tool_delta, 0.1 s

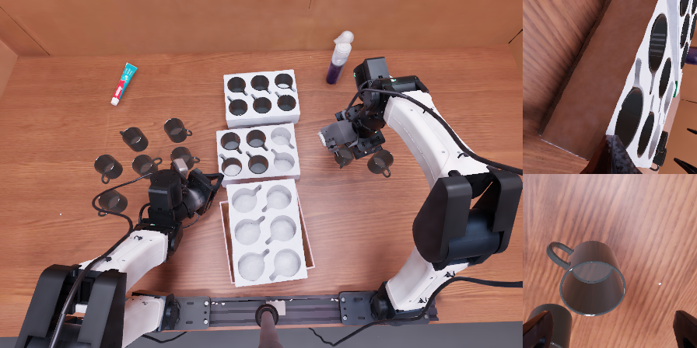R 225 694 338, -3 99 12, -37 -13 92, 73. L -106 729 247, 53 53 66, 34 -85 41, 0. Camera 795, 0 94 33, 100 0 0

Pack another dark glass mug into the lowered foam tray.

R497491503502498497501 L499495500503500498500
